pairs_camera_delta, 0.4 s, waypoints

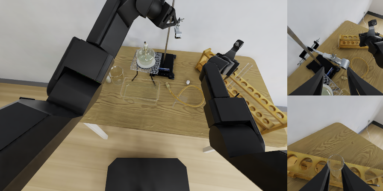R 419 -158 628, 71 -22 67, 63 62 -47, 19. L 101 -282 474, 72 -5 69, 48 76 -44, 41. Base. Camera 631, 0 -51 -86

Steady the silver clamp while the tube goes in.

R: position x=+5 y=-5 z=-8 rotation rx=+2.0 ry=-3.2 rz=+1.9 grip=-13 | L: position x=+0 y=+0 z=+0 rotation rx=+0.1 ry=+0.1 rz=+0.0 grip=+1 | base forward=+0 left=+0 turn_left=+0.0
